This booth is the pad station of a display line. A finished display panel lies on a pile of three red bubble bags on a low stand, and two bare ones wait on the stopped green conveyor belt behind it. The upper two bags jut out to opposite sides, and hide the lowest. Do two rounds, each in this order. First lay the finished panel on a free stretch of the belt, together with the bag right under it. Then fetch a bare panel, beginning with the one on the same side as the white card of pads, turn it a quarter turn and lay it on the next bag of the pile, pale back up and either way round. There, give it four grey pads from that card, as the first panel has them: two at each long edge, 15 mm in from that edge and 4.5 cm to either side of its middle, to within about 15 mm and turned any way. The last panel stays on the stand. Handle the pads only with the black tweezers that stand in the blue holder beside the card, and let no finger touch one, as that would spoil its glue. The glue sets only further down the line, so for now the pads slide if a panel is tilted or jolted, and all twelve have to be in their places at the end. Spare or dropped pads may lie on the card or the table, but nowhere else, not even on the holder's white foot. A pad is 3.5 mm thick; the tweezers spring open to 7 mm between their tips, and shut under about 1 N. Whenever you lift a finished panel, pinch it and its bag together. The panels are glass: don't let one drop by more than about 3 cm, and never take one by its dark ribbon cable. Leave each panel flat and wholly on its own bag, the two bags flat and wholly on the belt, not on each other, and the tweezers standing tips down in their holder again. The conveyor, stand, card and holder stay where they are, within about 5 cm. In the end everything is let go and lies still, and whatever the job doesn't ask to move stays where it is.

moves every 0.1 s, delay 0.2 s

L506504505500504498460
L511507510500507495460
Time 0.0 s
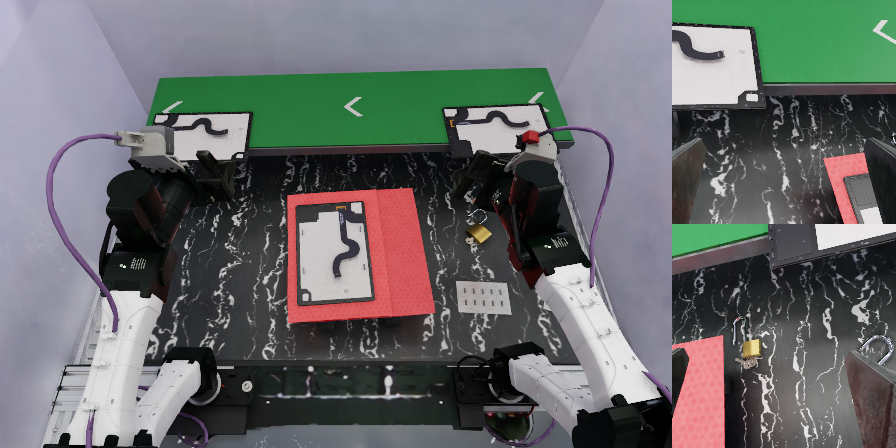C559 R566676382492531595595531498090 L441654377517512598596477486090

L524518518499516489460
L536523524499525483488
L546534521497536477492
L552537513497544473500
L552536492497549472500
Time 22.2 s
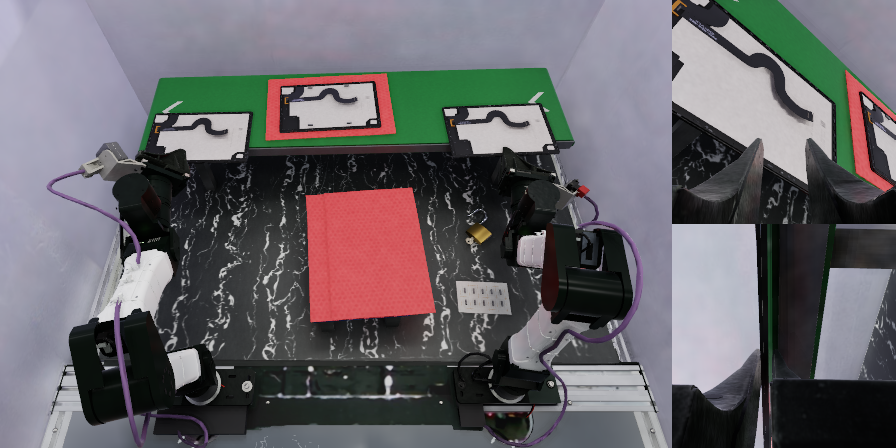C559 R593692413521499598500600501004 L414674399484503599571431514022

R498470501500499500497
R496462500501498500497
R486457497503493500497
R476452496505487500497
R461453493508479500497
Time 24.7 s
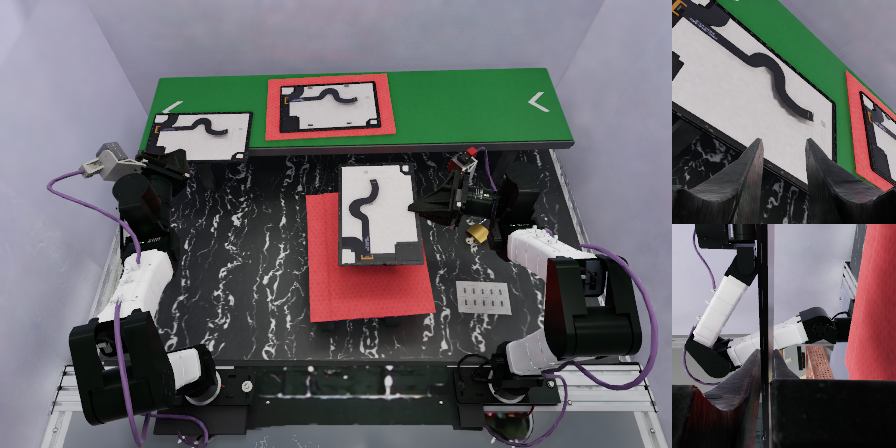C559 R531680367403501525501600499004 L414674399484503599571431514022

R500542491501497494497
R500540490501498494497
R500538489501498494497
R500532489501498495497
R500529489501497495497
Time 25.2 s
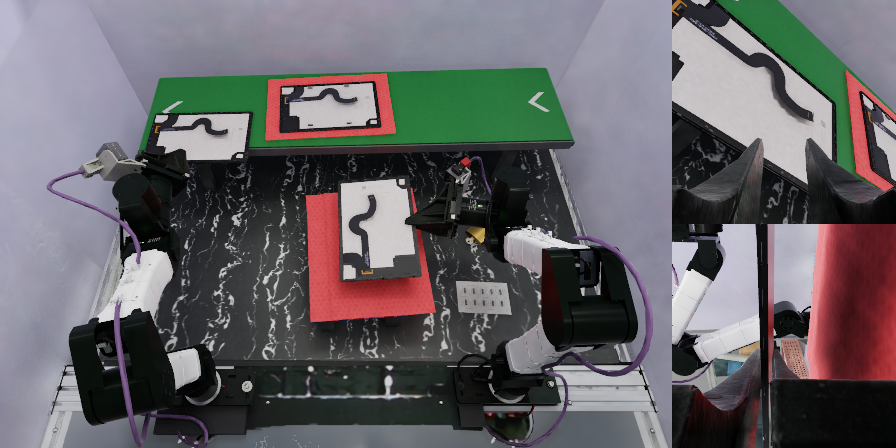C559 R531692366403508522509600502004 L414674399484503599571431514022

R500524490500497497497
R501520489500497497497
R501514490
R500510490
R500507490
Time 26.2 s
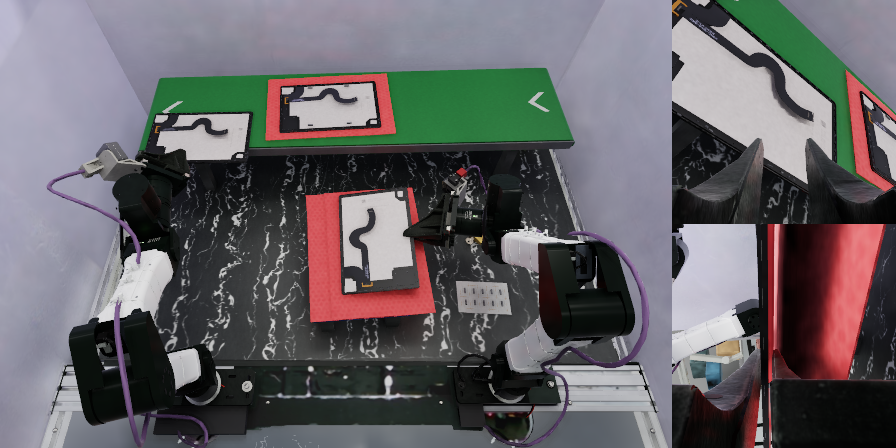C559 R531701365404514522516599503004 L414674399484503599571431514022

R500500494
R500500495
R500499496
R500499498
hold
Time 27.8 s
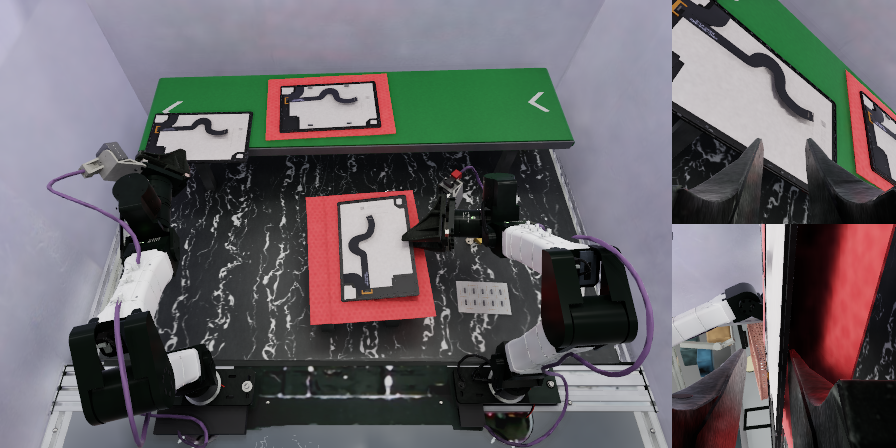C559 R530701361404521517521598504022 L414674399484503599571431514022

R509501507501504492500
R512499508502504494500
R514497509502504495500
R517496510502504496500
R521495511503504497500
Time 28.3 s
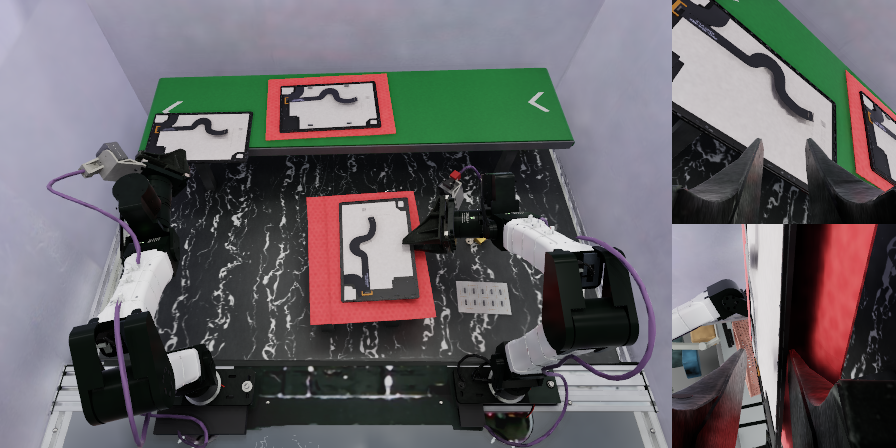C559 R531703360405528515528596503022 L414674399484503599571431514022

R524495510503503498500
R521490510502503498500
R517486510500503499500
R516476511499505499500
R518468512498507499500
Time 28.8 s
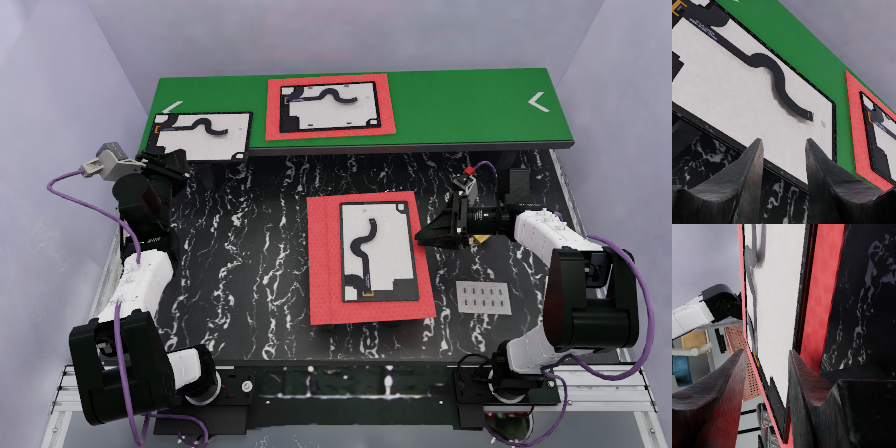C559 R538701362406529519530595505022 L414674399484503599571431514022

R527466512501511494500
R534465510504514490500
R546480504510519479500
R555498501512523470500
R572516494513527457500
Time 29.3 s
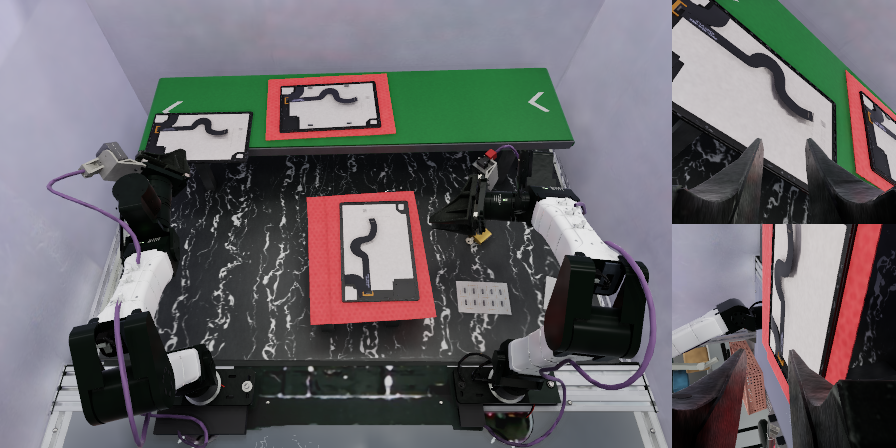C559 R545691366409530528533594506022 L414674399484503599571431514022

R585526488513529449500
R597534475507530441500
R604538463502531438500
R601535451495529439500
R597531443490528442500
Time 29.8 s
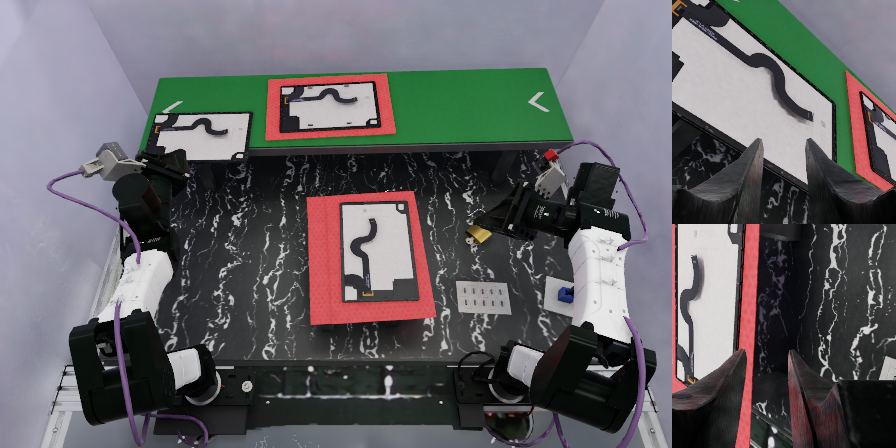C559 R570691364444555562574566509022 L414674399484503599571431514022

R583525442485524451500
R571520444483521458500
R550516459484515472500
R533514472487511483500
R521511483490508490500
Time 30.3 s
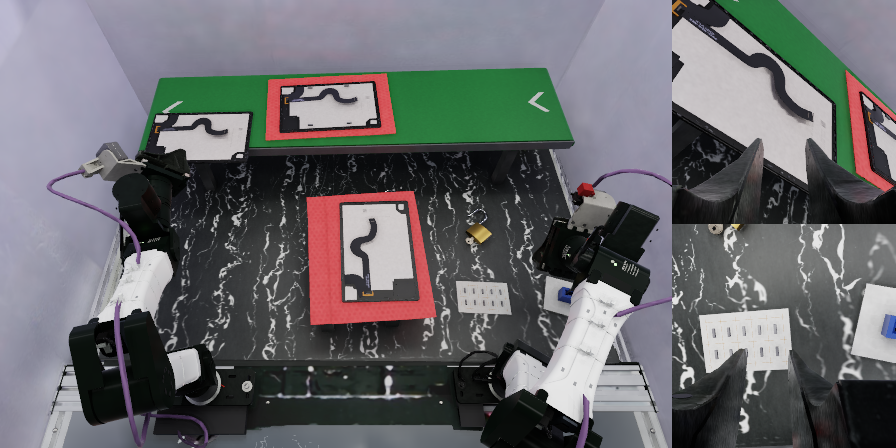C559 R598698347501573569598514484022 L414674399484503599571431514022

R516508488493507494500
R514507490494507496500
R512506492495506497500
R510505493495506497500
R507503495497504498500
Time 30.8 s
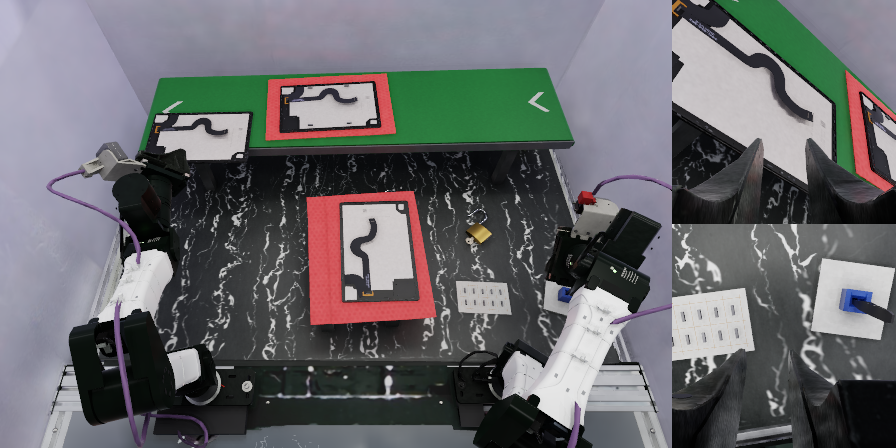C559 R603699343511576564598503480022 L414674399484503599571431514022

R504502497498503498500
R502501499
hold
hold
hold
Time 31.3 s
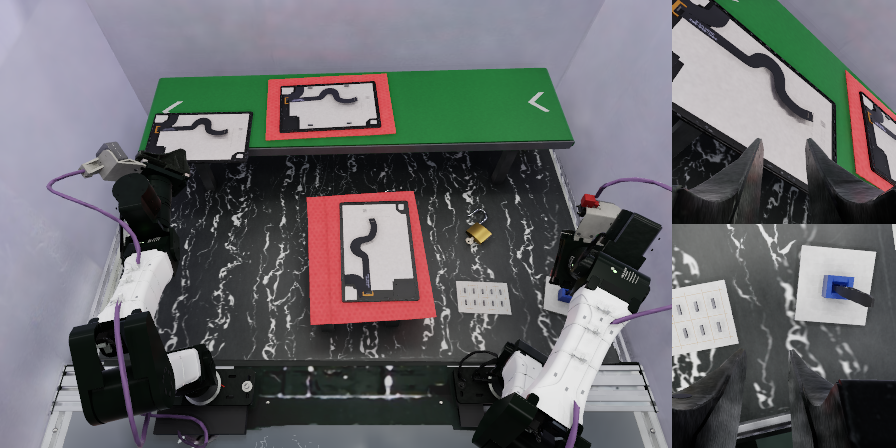C559 R605701341516578560597499476022 L414674399484503599571431514022

R499499502
R499499501
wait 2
R499499502
R499500501
R505501501499500502512
R511502500498501502512
R527506499493502503509
R542508498489502503500
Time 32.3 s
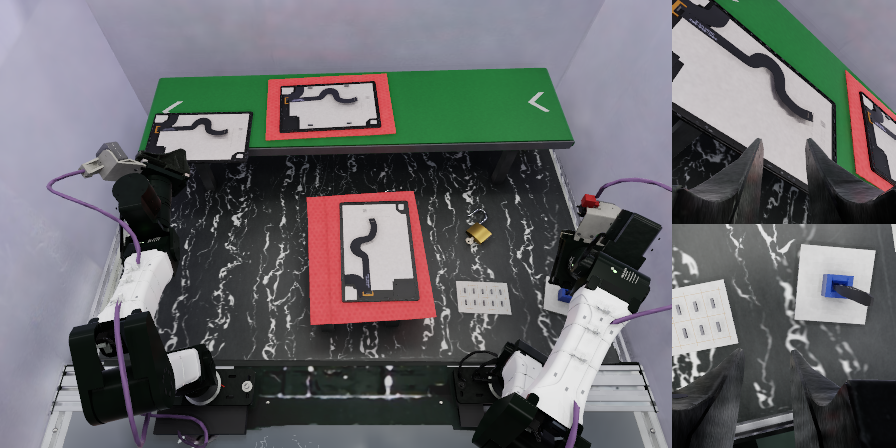C559 R605701341516578560597500474029 L414674399484503599571431514022

R551513500488501503500
R554518502488499502500
R536532507493496500500
R522540513499495496500
R512543516503494493500
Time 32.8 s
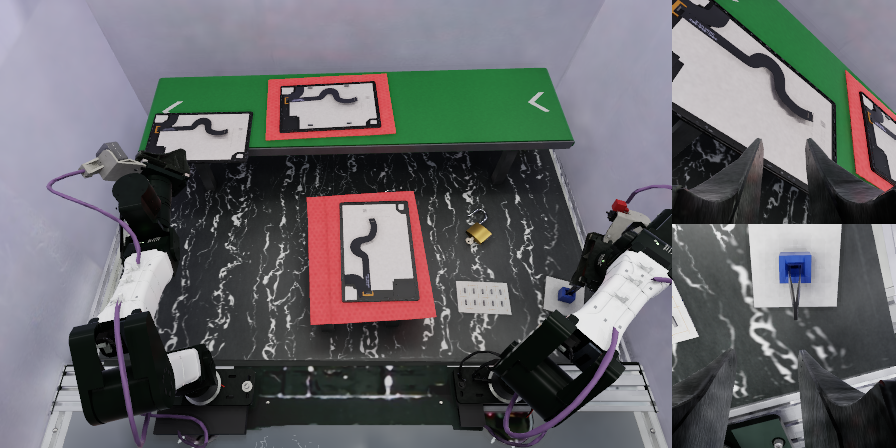C559 R620711339510590543593506465034 L414674399484503599571431514022

R506549515502495494500
R508536515503496494500
R510524515503497493500
R512509512504498493500
R510501509503499494500
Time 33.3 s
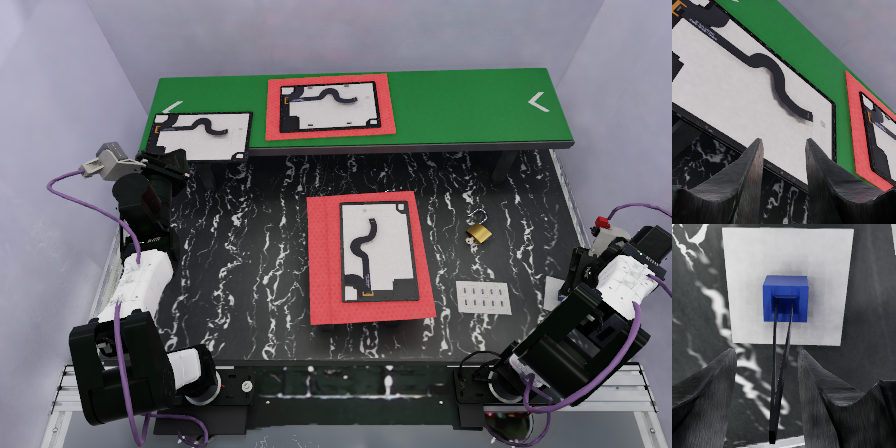C559 R621729340508591541595506468034 L414674399484503599571431514022

R507499506501499496500
R504500503
R502501502
R501501502
hold
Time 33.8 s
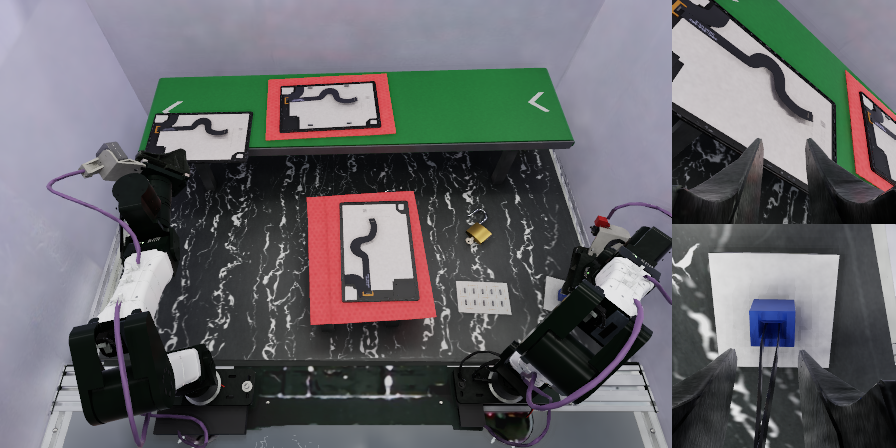C559 R624730343512589544595503468034 L414674399484503599571431514022

hold
hold
hold
hold
hold
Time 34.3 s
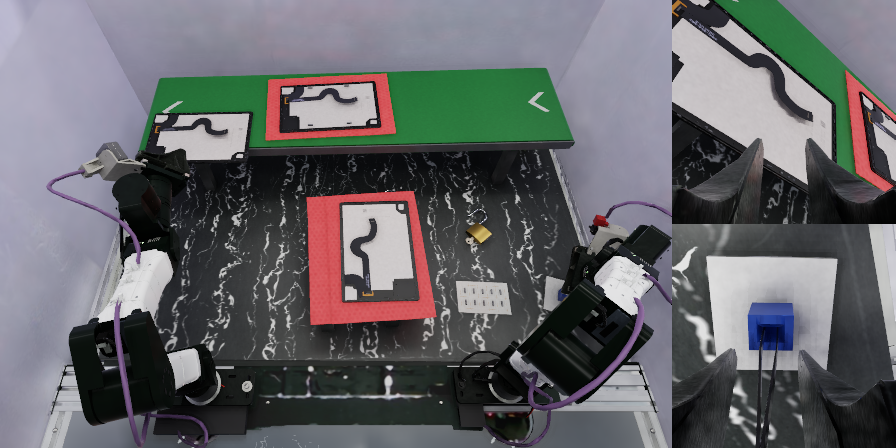C559 R624730343513589544595502469034 L414674399484503599571431514022

R501501500
R502502500
R502503500
R502502500
R502501500
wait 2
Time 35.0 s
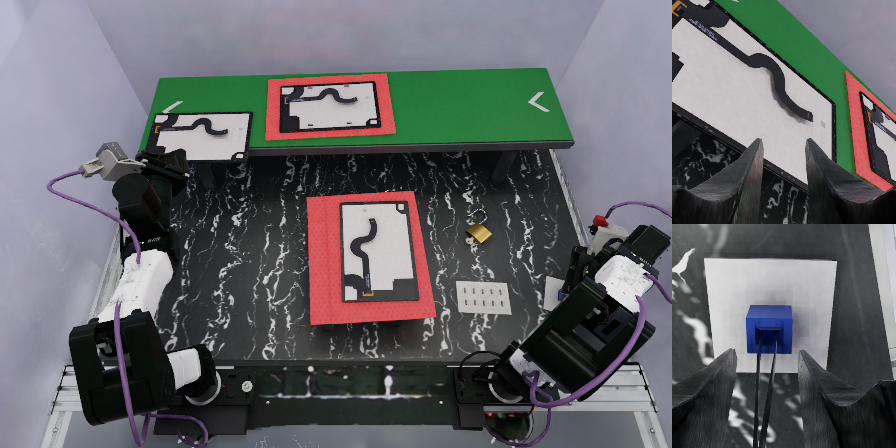C559 R624731343512589543595502469034 L414674399484503599571431514022

hold
R500501499501500500466
R500501500501500500466
R499501500500499500477
R499500500500499501495
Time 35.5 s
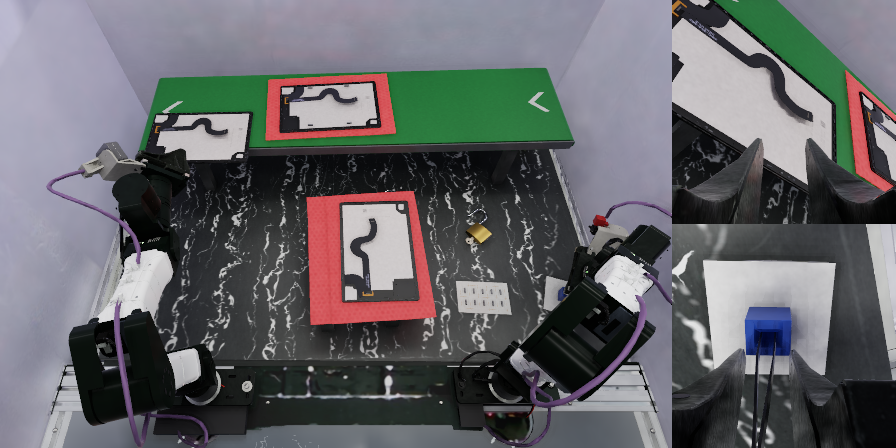C559 R624731344513589544595502469015 L414674399484503599571431514022

R499500500500499501495
R499500500500499501495
hold
hold
R500494499
R500489499
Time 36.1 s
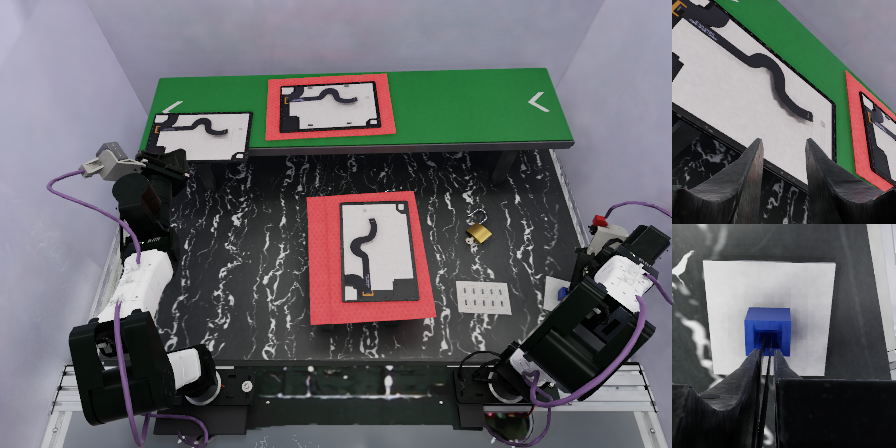C559 R624731344513589544595501470006 L414674399484503599571431514022

R500475498
R501461497
R500452497503501498495
R498450497507501495495
R489465496512500492495
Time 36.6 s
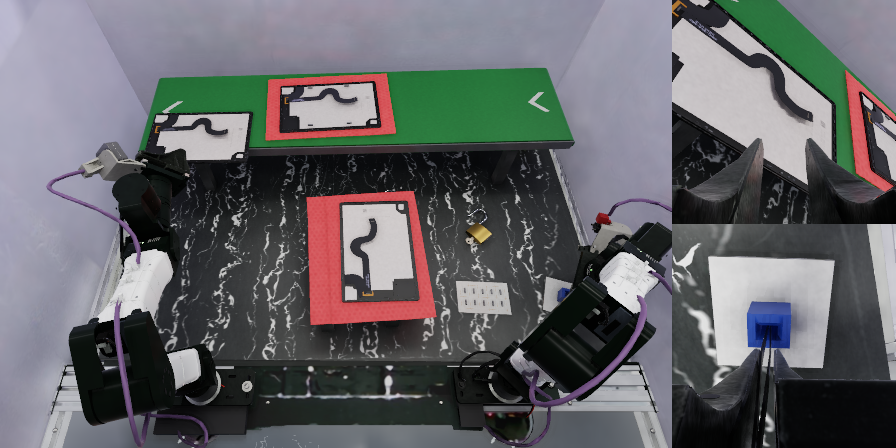C559 R625727343511589543595503470006 L414674399484503599571431514022

R484478497516500490495
R482491499519500488495
R482498501520500488495
R489504506517501491495
R495509509513501495495
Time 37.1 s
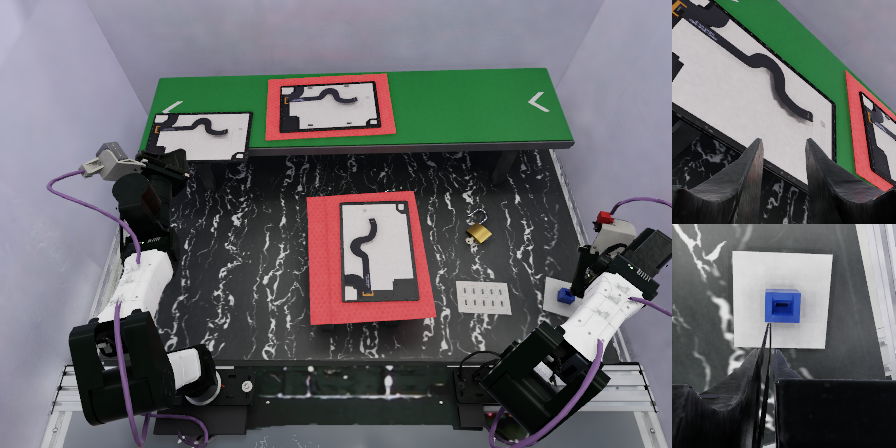C559 R621718341518582554596498471006 L414674399484503599571431514022

R499516509506502501495
R500520508501502505495
R502517507499502505495
R502514507499502504495
R502506506
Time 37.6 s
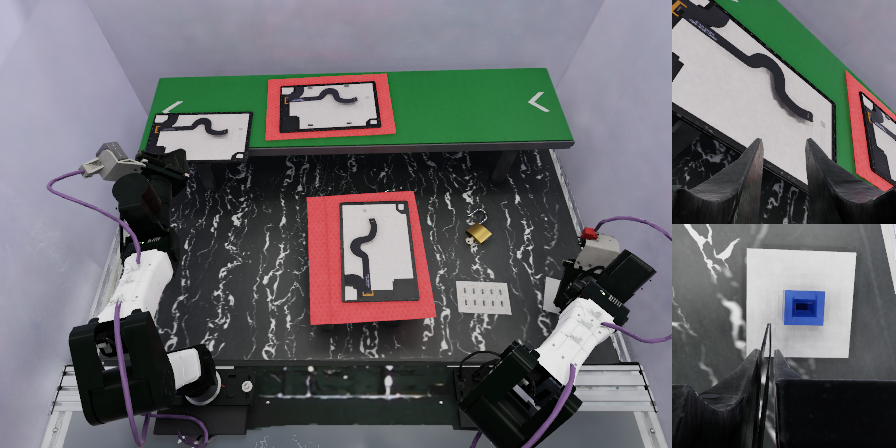C559 R616726340521576561596498471006 L414674399484503599571431514022

R502499507503501500495
R502496507504501499495
R501496506503501499495
R501496505503501499495
R501496504
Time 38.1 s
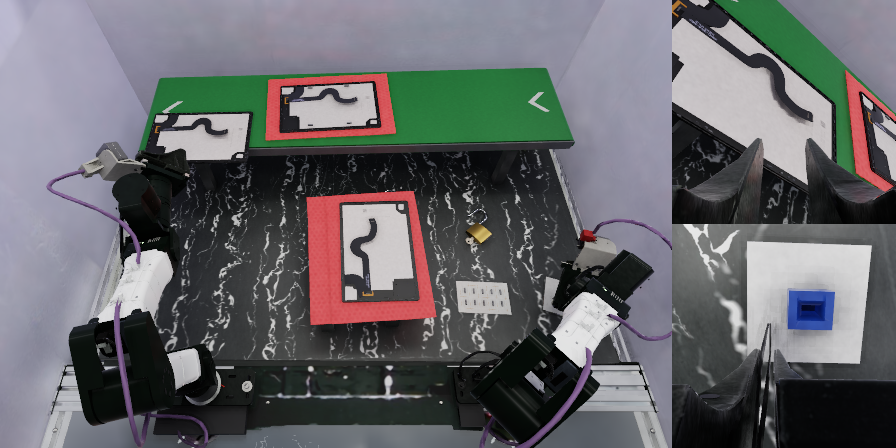C559 R616730341518579559596500471006 L414674399484503599571431514022

R501497504
R500497503
R500498502
R500498501
hold
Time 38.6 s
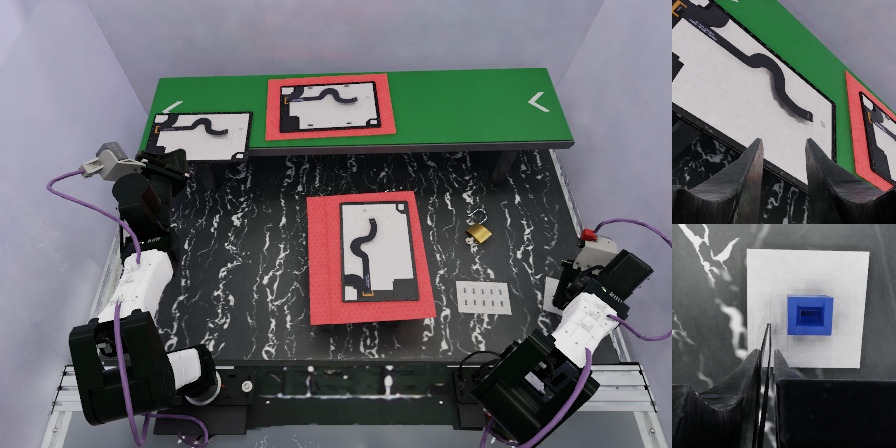C559 R617730342519577561595501470006 L414674399484503599571431514022

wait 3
R499503499498500502495
R499506498497500503495
R499507498497500503495
R499508498497500503495
R499506498497500503495
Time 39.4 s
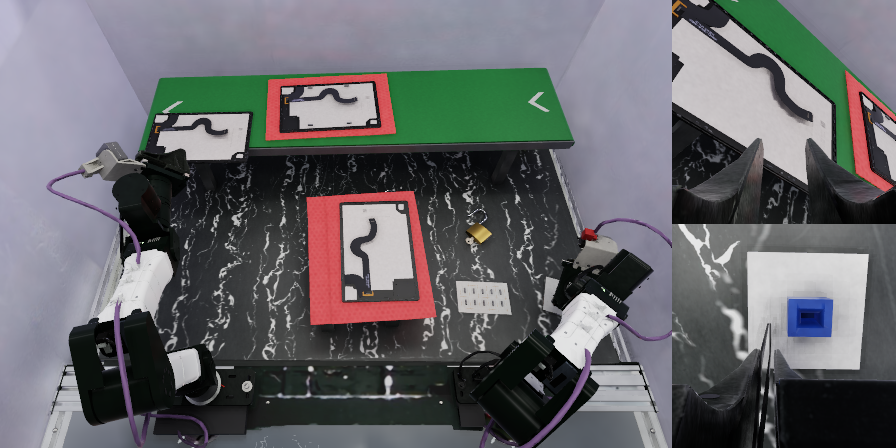C559 R617730342518577561595501470006 L414674399484503599571431514022

R499505499
R500503499
hold
hold
R500501500499500500514
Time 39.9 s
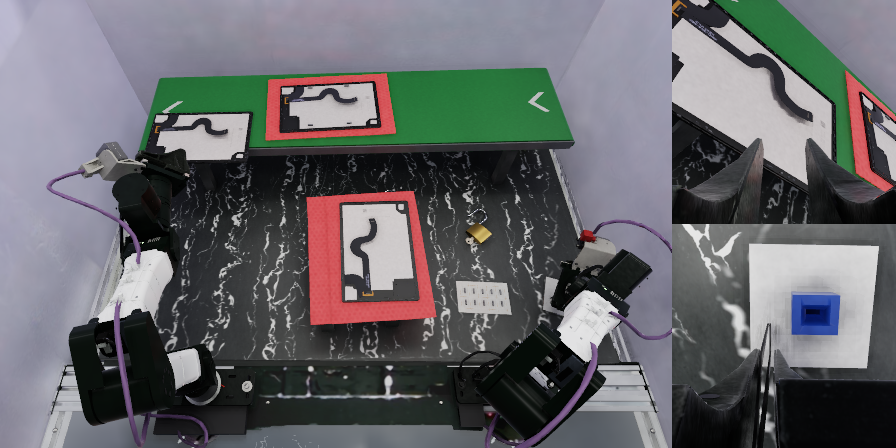C559 R616731341517579559595503469006 L414674399484503599571431514022

hold
hold
R501500499499500500492
R501500499499500500491
R500500499499500500493
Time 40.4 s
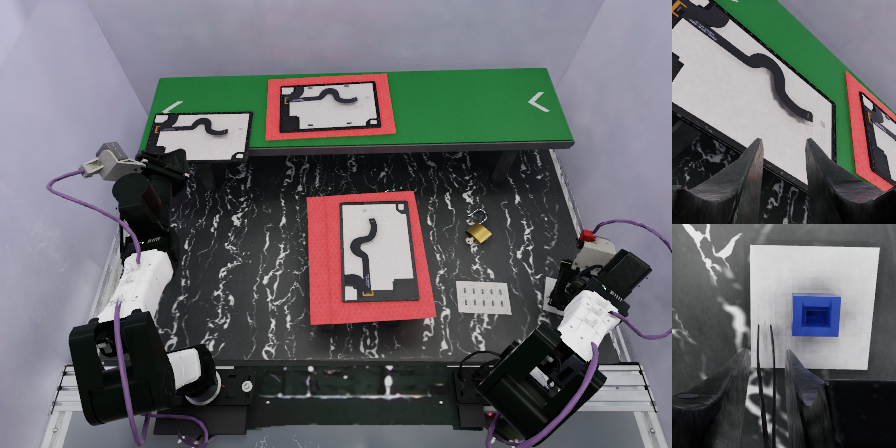C559 R616731342516579559595503470018 L414674399484503599571431514022

R500501498
R500501498
R500501498
hold
R500501498
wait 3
R500497499500500499500
R501495500502500498500
R502489501504500495500
R504483503506500493500
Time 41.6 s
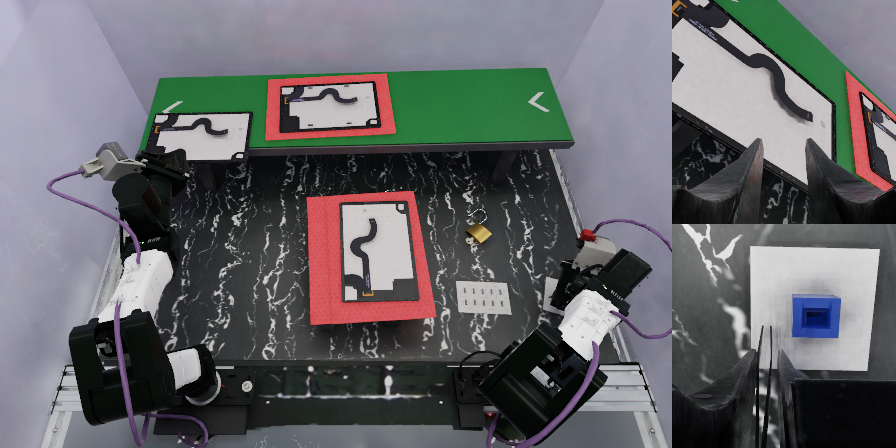C559 R616731342516579559595503470010 L414674399484503599571431514022

R495477507508497491500
R484475511508495491500
R460481515505490496500
R442488515502488500500
R435499512497489505500
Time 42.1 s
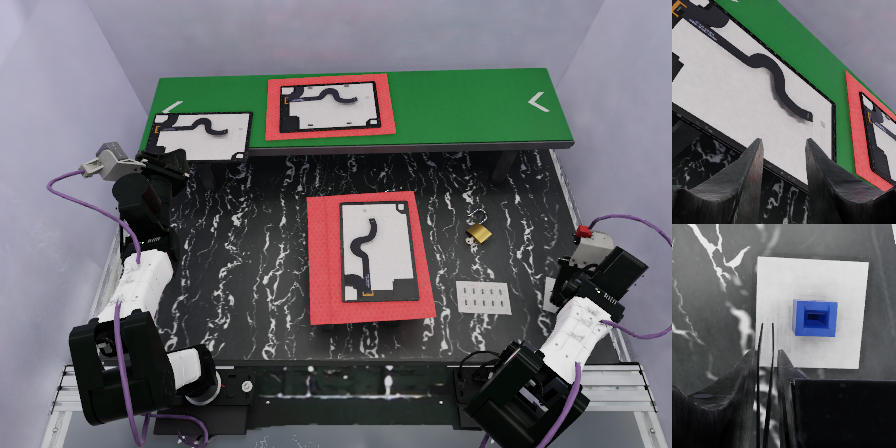C559 R614725343520574564597496474010 L414674399484503599571431514022

R436506508494492507500
R459514501490500507500
R480519497488505505500
R498517497490508503500
R504511499493508502500
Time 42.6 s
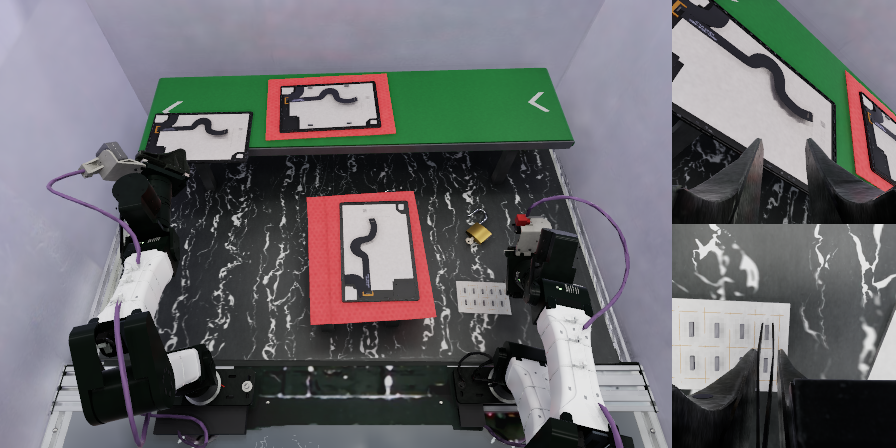C559 R589725348502578562600498498010 L414674399484503599571431514022

R503502503499505501500
R502496506503503500500
R502494507504503500500
R502494507504502500500
R501494507504502500500
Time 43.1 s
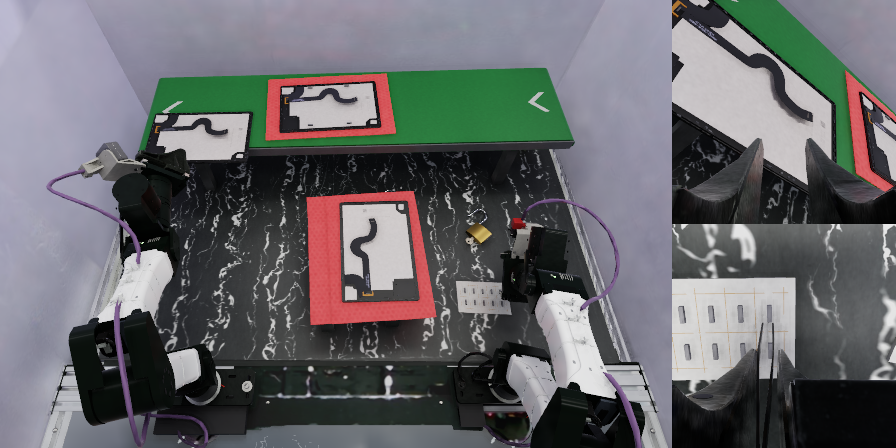C559 R589731345504586552600500492010 L414674399484503599571431514022

R501494507504502500500
R501494507504502500500
R501494507504501500500
R501494507504500500500
R501495506503500500500
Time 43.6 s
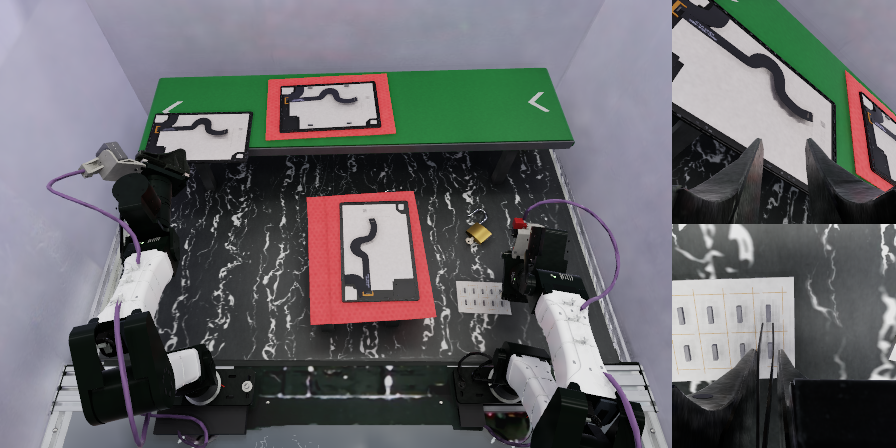C559 R589731345505585552600500490010 L414674399484503599571431514022

R501496505
R500497503
R500499502
hold
hold
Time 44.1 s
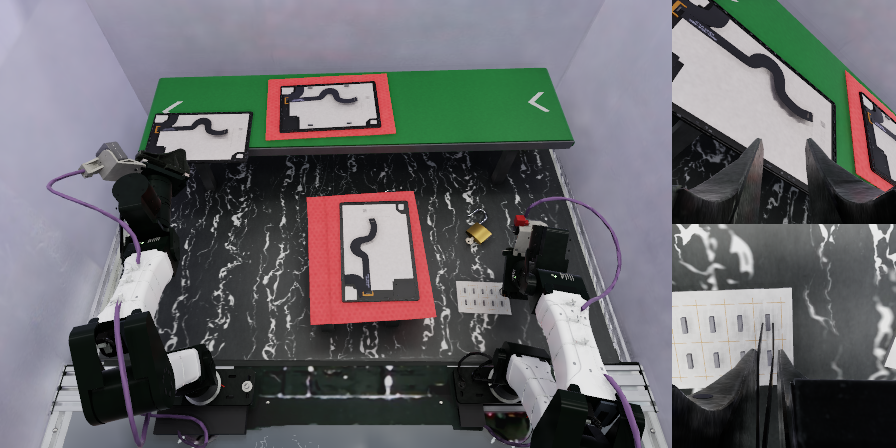C559 R590730347505584554600500490010 L414674399484503599571431514022

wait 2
R500504499498500500500
R500507499497500501500
R500507499497500501500
R500507500497500501500
R499507500497499500500
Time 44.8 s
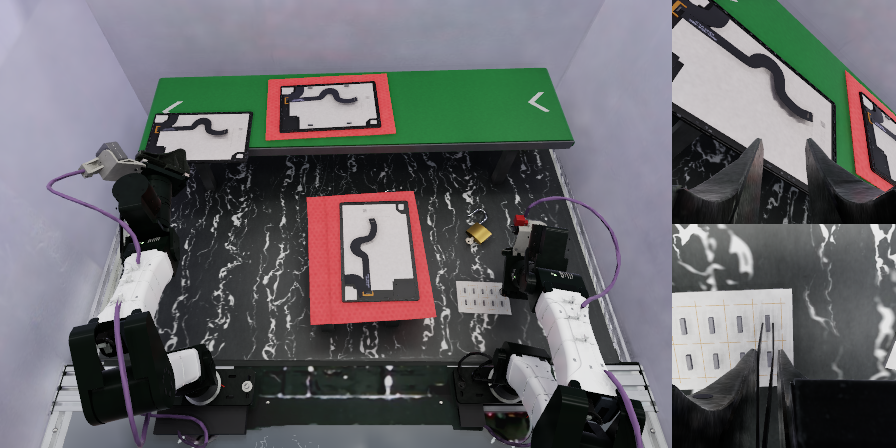C559 R590730347505584553600500490010 L414674399484503599571431514022

R499505500
R500503500
hold
hold
hold
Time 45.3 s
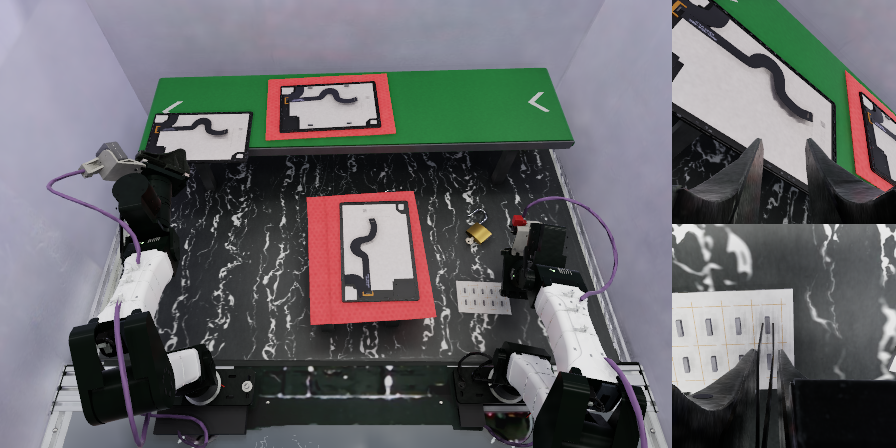C559 R590732347504586551599501490010 L414674399484503599571431514022

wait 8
R500501499500500500490
R500501499500500500490
R500501499500500500493
R500501499499500500493
R500501498499500500493
hold
hold
R500497500502500500493
R500494501504500500493
R499481504510500498493
R499470507515499497493
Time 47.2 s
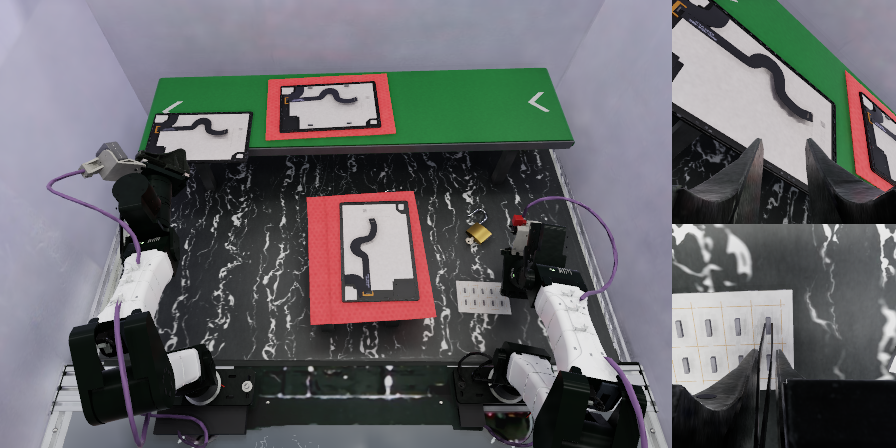C559 R590732347505586551599501490008 L414674399484503599571431514022

R486453506516495499493
R472442502513491501493
R459432499509486503493
R454430496506486505493
R455434491503487506493
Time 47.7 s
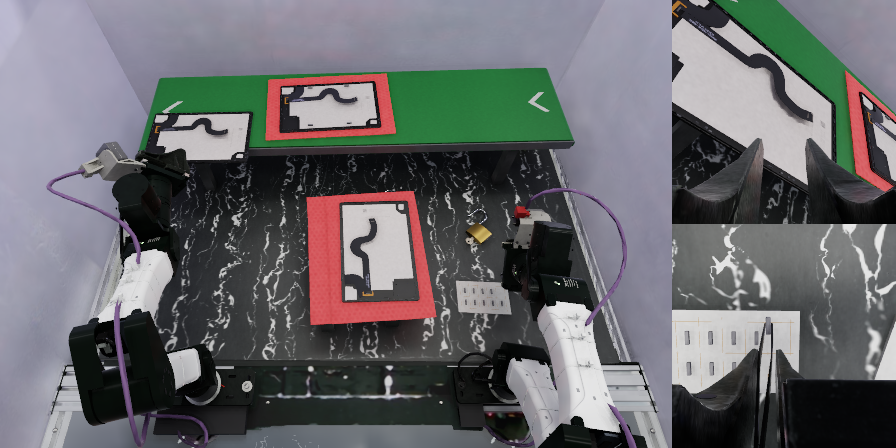C559 R585717351502574567600499498008 L414674399484503599571431514022

R456437488501488505493
R456439488501489505493
R456440490500489504493
R449453497499488502493
R443463504499486501493
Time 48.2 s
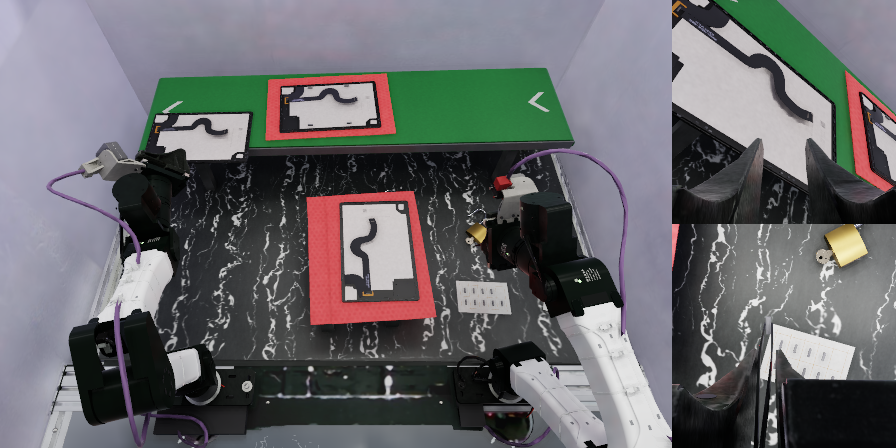C559 R565687351479565574597504524008 L414674399484503599571431514022

R435482513498484499493
R432495520498484497493
R429501526500483497493
R424499530502481499493
R423495532504480500493
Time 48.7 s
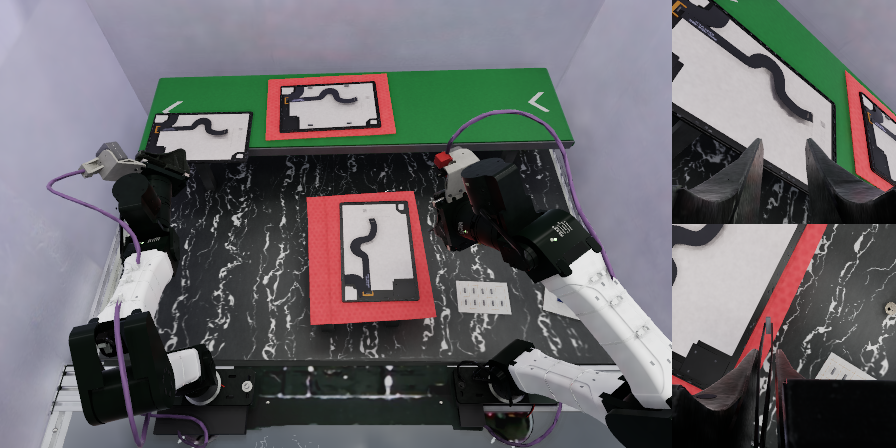C559 R540677354462569562587503549008 L414674399484503599571431514022

R420490532506478502493
R432499526504481500493
R446511520501484498493
R467519513498490497493
R480521509497494496493
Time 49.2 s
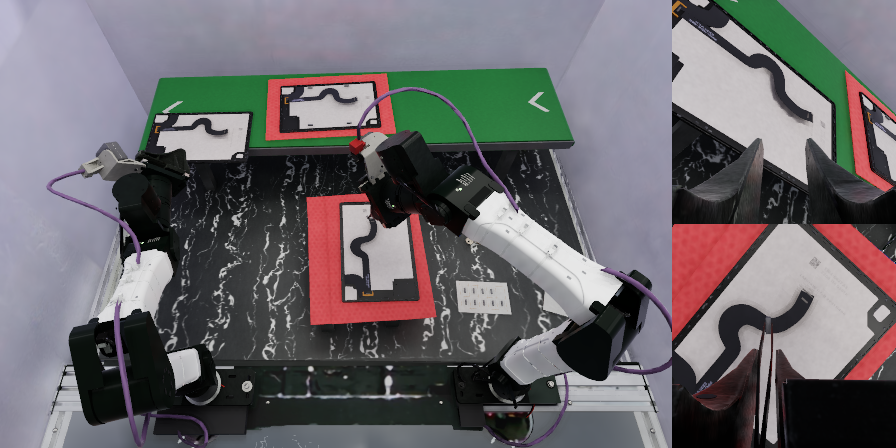C559 R513682365453573550574501568008 L414674399484503599571431514022

R486521506497496497493
R488521506497497496493
R488518506498498497493
R489516505498498498493
R491507503
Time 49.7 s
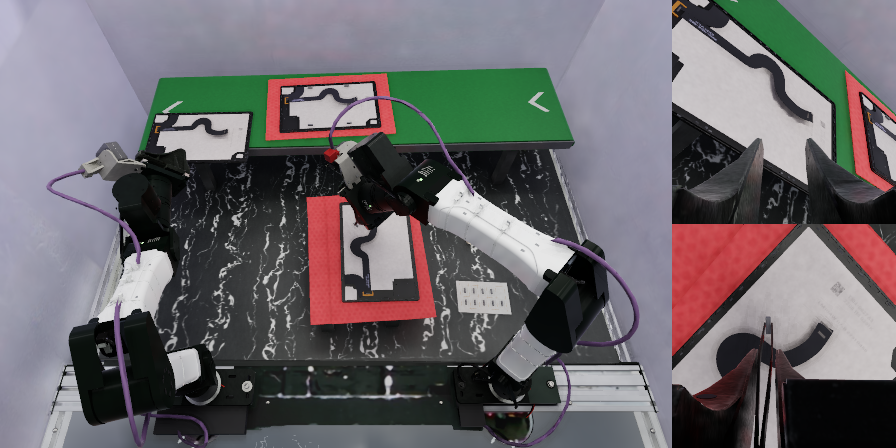C559 R508694368457580542570500571008 L414674399484503599571431514022

R492498502
R493494501502498502493
R493494501502498502493
R493494501502498502493
R493494501
R494495501
R496496500
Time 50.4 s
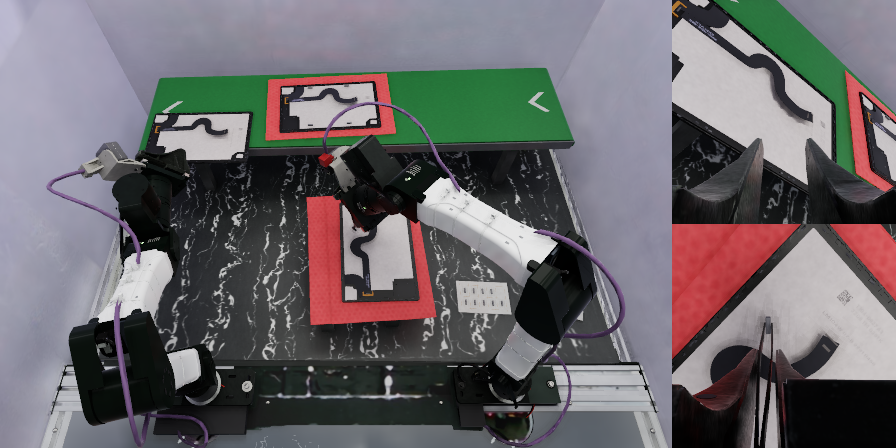C559 R507698369459582540570500572008 L414674399484503599571431514022

R498499500
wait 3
R499503500
R498505500499500499493
R497507500
R497510500498500498493
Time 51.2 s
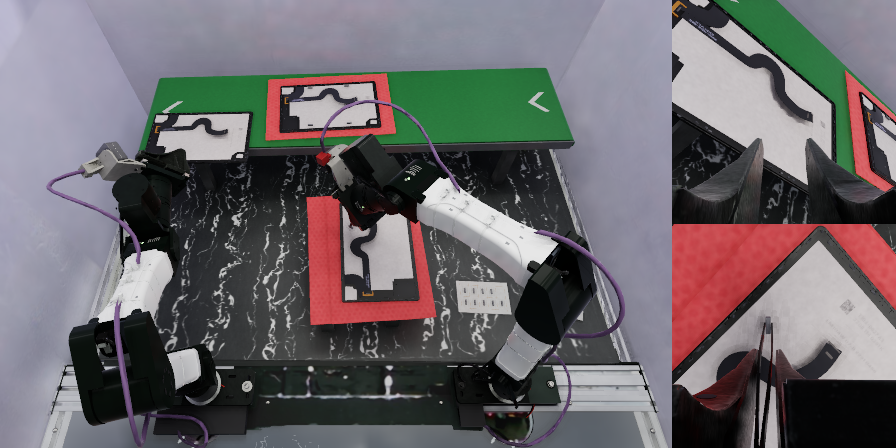C559 R505697369457581540569500573008 L414674399484503599571431514022

R498508500
R499506500
R499503500
R500503500
R500503500
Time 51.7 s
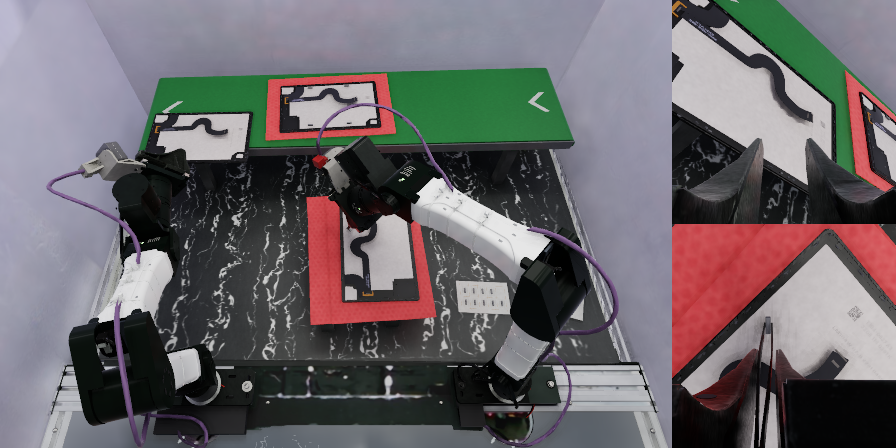C559 R504699369458582539568500573008 L414674399484503599571431514022

R501503500
R501503500
R501502500
R501502499
R501502499
R501502499
R501502499
R501502499
R501502499
R501502499
R501502499499501500514
R501502499
R501502499
R501502499499501500490
R501502499499501500489
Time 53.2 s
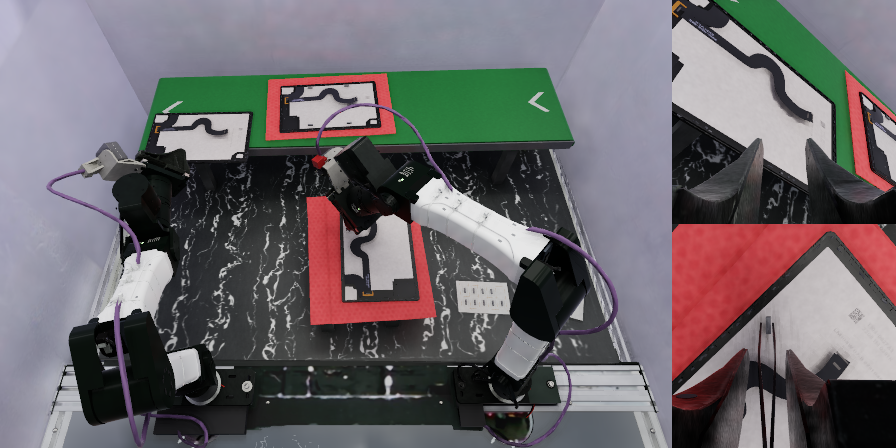C559 R504699369458582539568500573020 L414674399484503599571431514022

R501502499499501500491
R501502500
R501502500
R502502500
R502502500
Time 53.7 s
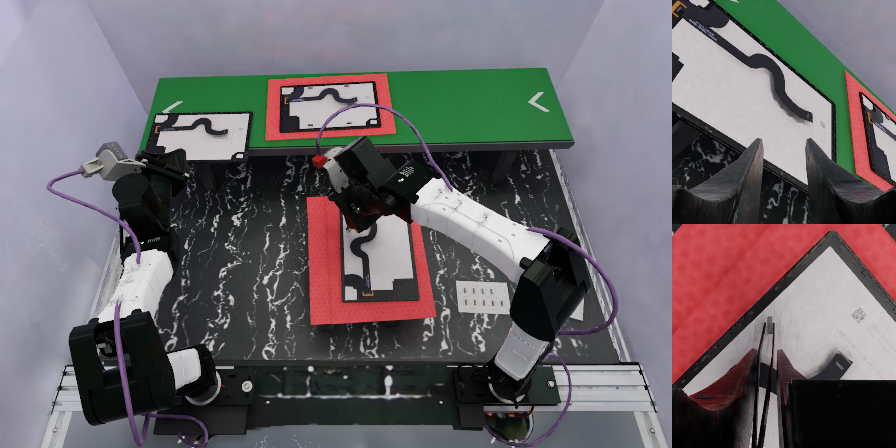C559 R503699369457582539569501573009 L414674399484503599571431514022

R502502500
R502502500
R502502500
R501502500
R501502500
R501501500500499499515
R501501500500499498515
R502501500500499498512
R502501499
R502501499
